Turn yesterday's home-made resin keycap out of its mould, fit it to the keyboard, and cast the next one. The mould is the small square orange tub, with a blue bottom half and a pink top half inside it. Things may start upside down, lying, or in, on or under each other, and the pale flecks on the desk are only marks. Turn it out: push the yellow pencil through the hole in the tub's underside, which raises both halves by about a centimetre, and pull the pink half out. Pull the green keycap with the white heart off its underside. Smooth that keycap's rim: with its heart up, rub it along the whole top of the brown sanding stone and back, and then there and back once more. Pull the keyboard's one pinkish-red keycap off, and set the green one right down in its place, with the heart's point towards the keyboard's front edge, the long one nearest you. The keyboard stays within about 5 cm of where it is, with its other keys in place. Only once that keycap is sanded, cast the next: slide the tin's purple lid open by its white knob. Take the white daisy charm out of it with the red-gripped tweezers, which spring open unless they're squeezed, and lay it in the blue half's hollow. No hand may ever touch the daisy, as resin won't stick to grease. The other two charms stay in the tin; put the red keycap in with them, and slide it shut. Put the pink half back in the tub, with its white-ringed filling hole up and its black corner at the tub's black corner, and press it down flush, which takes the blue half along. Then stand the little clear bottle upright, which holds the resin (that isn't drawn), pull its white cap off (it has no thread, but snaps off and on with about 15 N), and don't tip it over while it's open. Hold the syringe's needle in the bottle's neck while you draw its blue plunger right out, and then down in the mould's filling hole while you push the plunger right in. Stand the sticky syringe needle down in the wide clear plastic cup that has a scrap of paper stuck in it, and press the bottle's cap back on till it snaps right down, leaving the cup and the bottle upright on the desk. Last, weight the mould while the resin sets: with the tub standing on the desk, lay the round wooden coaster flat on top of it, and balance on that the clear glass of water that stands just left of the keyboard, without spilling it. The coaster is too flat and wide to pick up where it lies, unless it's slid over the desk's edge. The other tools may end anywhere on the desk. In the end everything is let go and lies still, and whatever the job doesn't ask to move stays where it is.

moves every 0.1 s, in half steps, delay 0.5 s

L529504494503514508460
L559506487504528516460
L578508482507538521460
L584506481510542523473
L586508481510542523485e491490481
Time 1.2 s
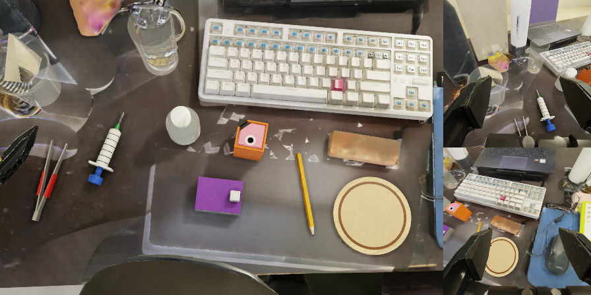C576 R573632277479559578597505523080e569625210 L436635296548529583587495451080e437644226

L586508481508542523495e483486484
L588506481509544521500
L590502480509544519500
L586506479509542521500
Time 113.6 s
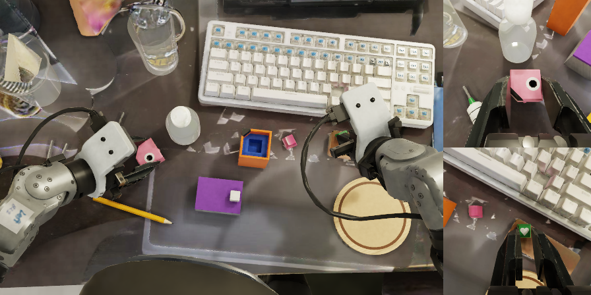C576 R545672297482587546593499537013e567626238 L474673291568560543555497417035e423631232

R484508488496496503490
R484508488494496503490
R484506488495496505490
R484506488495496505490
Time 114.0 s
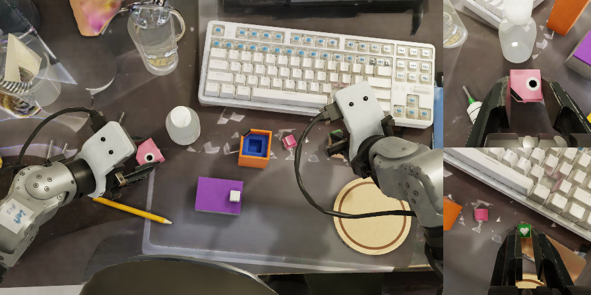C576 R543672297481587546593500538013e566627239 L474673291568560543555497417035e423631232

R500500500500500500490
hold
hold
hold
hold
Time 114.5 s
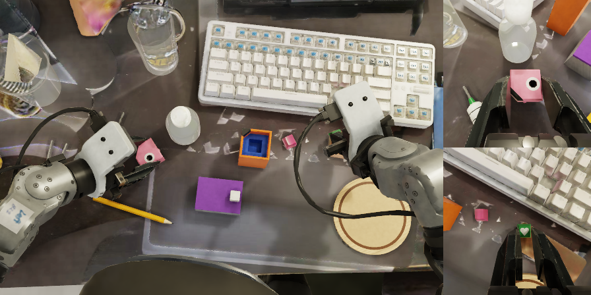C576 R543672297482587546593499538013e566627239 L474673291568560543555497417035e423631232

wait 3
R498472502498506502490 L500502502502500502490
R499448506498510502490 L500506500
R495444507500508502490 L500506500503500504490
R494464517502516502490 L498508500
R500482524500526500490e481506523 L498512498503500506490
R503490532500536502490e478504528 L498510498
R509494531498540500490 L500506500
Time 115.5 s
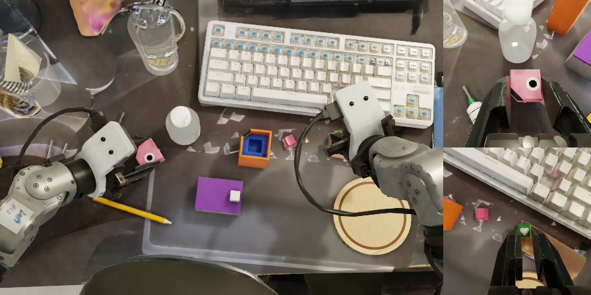C576 R543671297482588545593500536013e565627240 L474673291568560543555497416035e423631232

R502496528498536502490 L498504500
R504492528498532502490 L498504498
R506494523500526502490e496492515
R502494516500516502490e507488507
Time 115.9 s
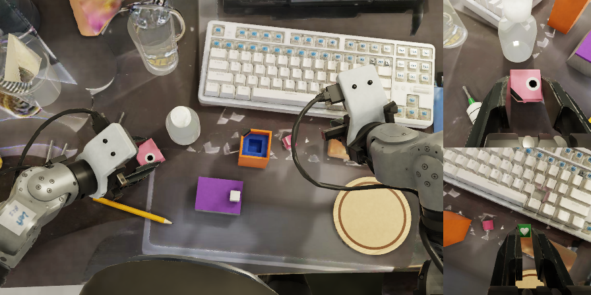C576 R542665301488587547597500525013e562628244 L474674291567560544555500416035e423631232

R502496512500514500490
R496496515500516502490
R499496518500520500490
R497494519500518502490
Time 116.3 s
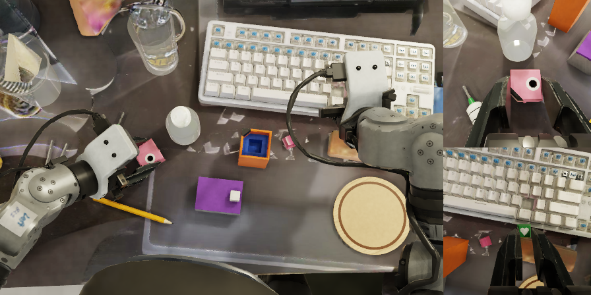C576 R543665305497588548600501505013e558630248 L474674291566561544555500416035e423632231

R498494514500512502490
R499494508502506502490
R499494506
R497494505
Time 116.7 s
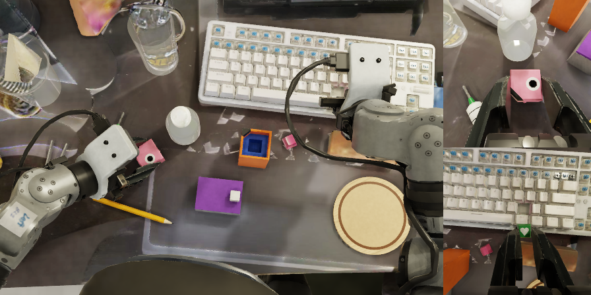C576 R544665307502588547600501495013e558629249 L474674291566561544555501416035e423632231

R497494505
R497494505
R497494505
R497494505
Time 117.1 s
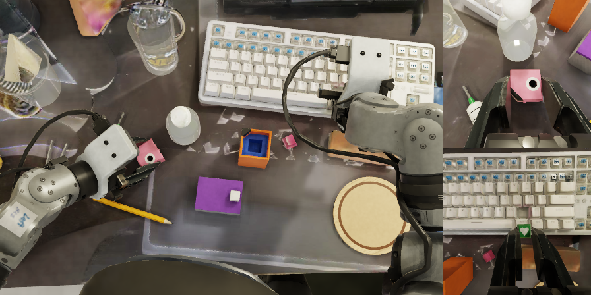C576 R544665309505588547599501488013e556629250 L474674291566560544555501416035e423632231

R497494505
R497494505
R497494505
R496494503
R496496503
R496498503
R498498502
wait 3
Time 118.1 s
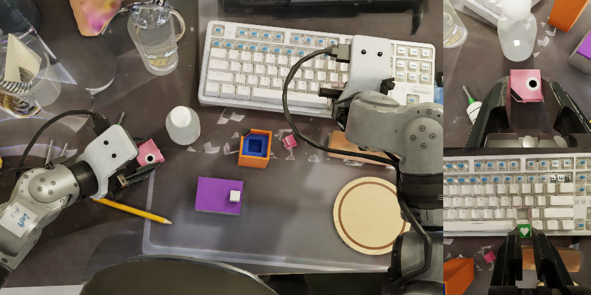C576 R544664309505588547599501487013e556629250 L474674291566560544555501416035e423632231

R501508520 L500500500500500500514
R502520538 L500500500500500500514
R507532533 L500500500500500500512
R507540517 L503494504
R507528505 L505492503
R505512503 L503494504
L504464499502506500500
L505434495500512502500
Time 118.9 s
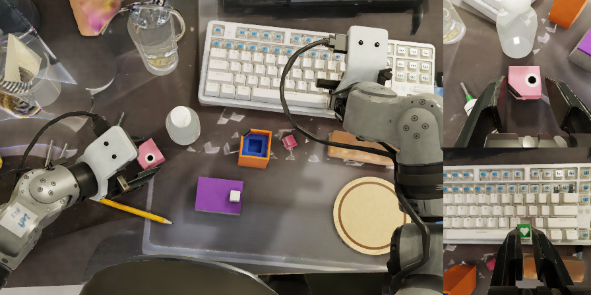C576 R543665314504587549599502488013e555627253 L473675291566562543555500417047e423632231

L507428495500512500500
L510450488500522502500
L509470482499532506500
L518480475499540508500
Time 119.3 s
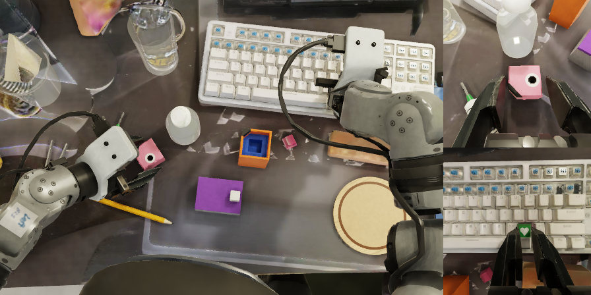C576 R544669315505588548599501488013e555627254 L473675291565562543555501416047e422631231

L528484471500542510500
L551488466498544510500
L565492464498544512500
L575496462496538511500
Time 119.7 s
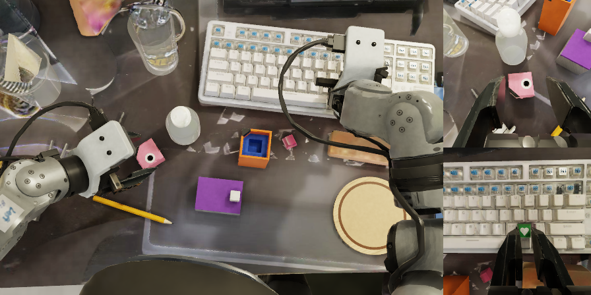C576 R544669315505588548599501488013e554627254 L473667290566564538548502412047e420626233

L577504458494532511500
L571504463493526509500
L544504473495518507500
L535504478497514507500
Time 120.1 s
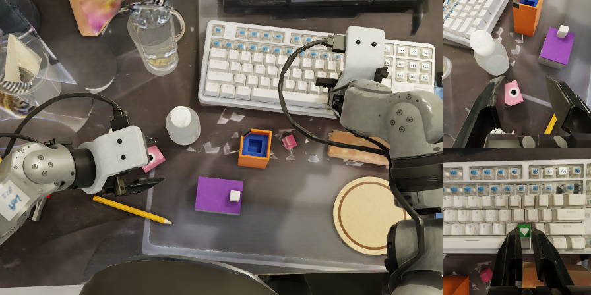C576 R544669315505588548599501488013e554627254 L479664285570569519522504403047e419623241

L536500484499512504500
L540496486500514502500
L530498487501510504500
L527496490500510502500
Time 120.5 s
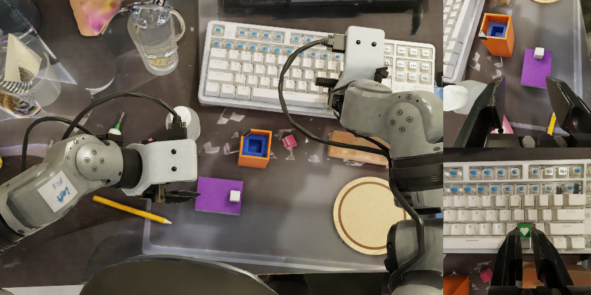C576 R544669315505588548599501488013e554627254 L492663280568573504503503400047e425627251

L523496492500508502500
L520496497502506500500
L520496499502506500500
L520494499502506500500
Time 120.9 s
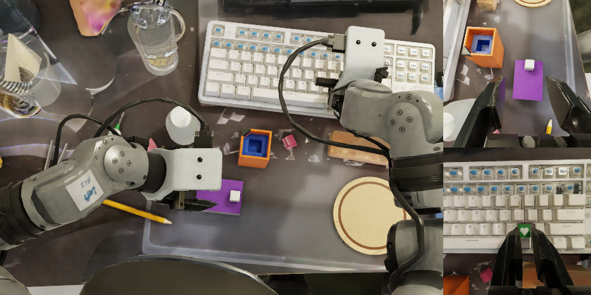C576 R544669315505588548599501488013e554627254 L498663277566575498496501400047e429629257

L520492499502506500500
L514494500
L510494502
L507494503
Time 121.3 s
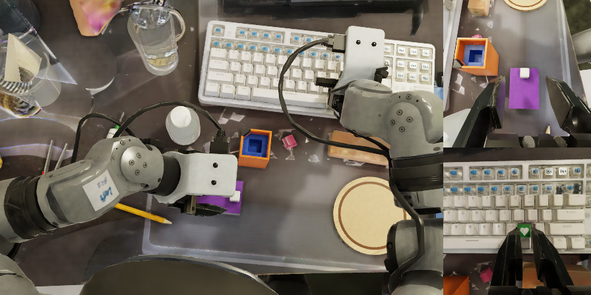C576 R544669315505588548599501488013e554627254 L501663275565576495492500400047e432630259

L507494505
L507492505
L507492505
L507492505
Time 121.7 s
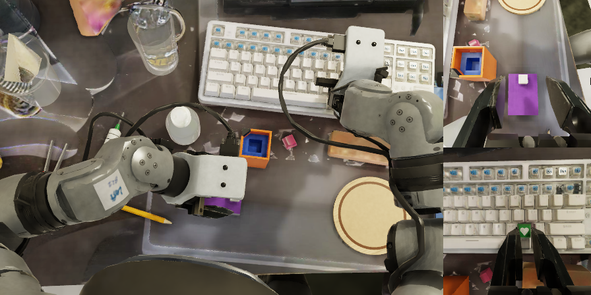C576 R544669315505588548599501488013e554627254 L504663274564577493489500401047e435630261

L507492505
L507492505
L507492505
L507492505
L505494503
L504494501
L502496502
L502496502
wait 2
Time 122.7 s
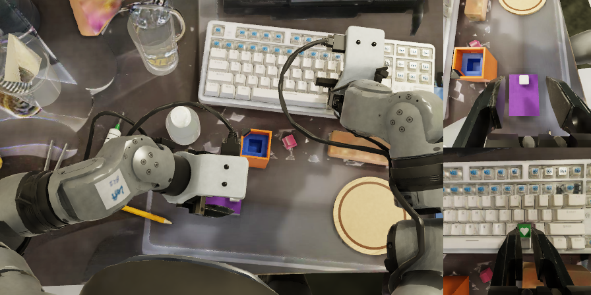C576 R544669315505588548599501488013e554627254 L504663274564577493489501401047e435630262

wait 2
R500502500 L506514497500500500480
R502504500 L507528495500500500480
R502506500 L507538493500500500489
R504506499 L503532493
R504504497 L505526495
R504504497 L503522495
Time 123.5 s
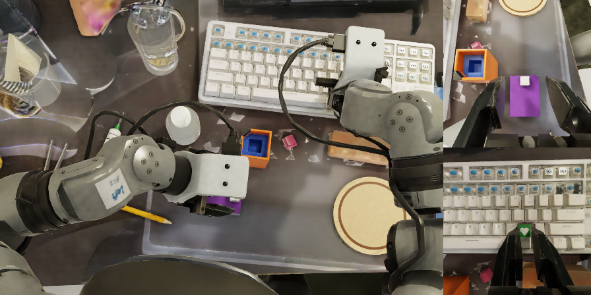C576 R544669315505588548599501488013e554627254 L504663275564576493488501401047e435630262

R504504497 L503522495
R504504497 L501520496
R504504497 L503520495
R504504497 L501516496
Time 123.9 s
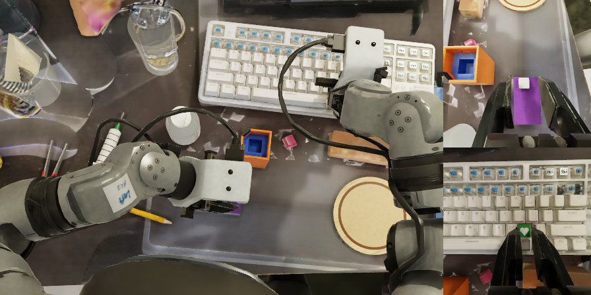C576 R544670315504588548599502488013e554627254 L505668274564576494489501401028e436632260

R504506497 L501510496
R504510497 L499506496
R504508497 L499504496
R503508495 L501504496
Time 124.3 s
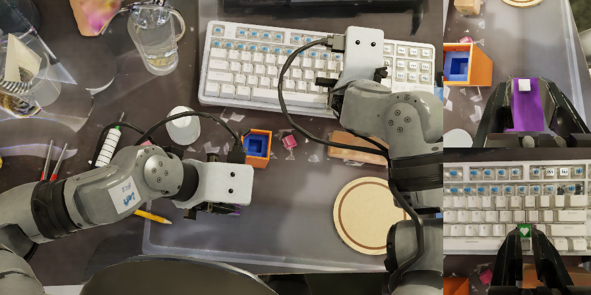C576 R544670315504588548599502488013e554627254 L506671274564576494489502401028e436633259

R503506495 L499504496
R503506495 L499504496
R501504496 L499502496
R503504495 L499504496
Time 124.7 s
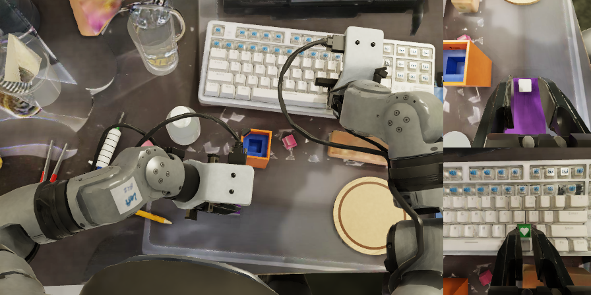C576 R544670315504588548599502488013e554627254 L506672274564576494489502401028e436634259

R503504495 L499504496
R504504497 L499504496
R504504497 L499504496
R504504497 L499504496
R502504498 L499502496
R502504498
R502502498
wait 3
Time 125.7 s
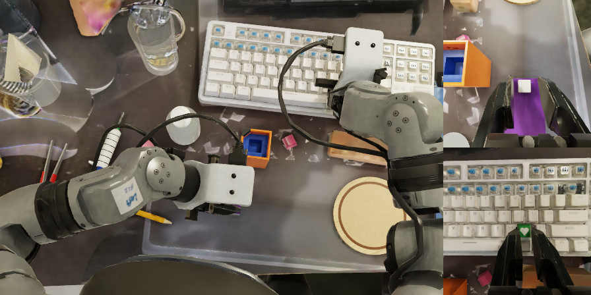C576 R544671315504588548599502488013e554627254 L506672274564576494489501401028e436634259

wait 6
R502500500500502498490 L500500500500500500471
L500500500500500500471
L500500500500500500485
L500500500500500500487
L500500500500500500487
L500500500500500500487
L494508499497498505490
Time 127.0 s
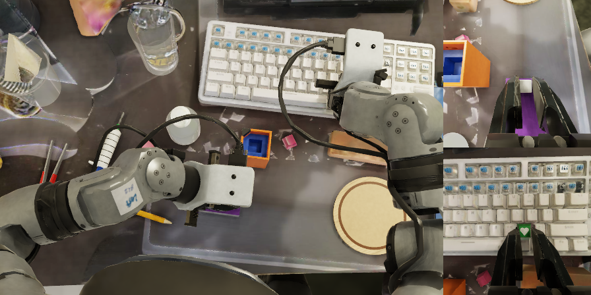C576 R545671315505588548599501488013e554627254 L506672273564576494488501401015e436634259

L488514498495498507490
L488516498495498507490
L488514500497496507490
L476516502497496507490
L466516501497496509490
L448514504497496509490
L436514506495496509490
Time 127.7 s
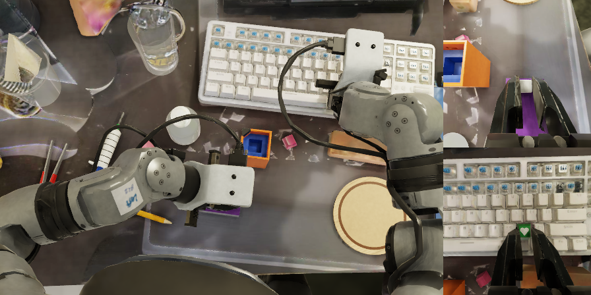C576 R545671315506588547599500487013e554627254 L506672273564576494488501401014e436634259

L448514504495496507490
L452514503495494507490
L454514503495494507490
L452514503495496509490
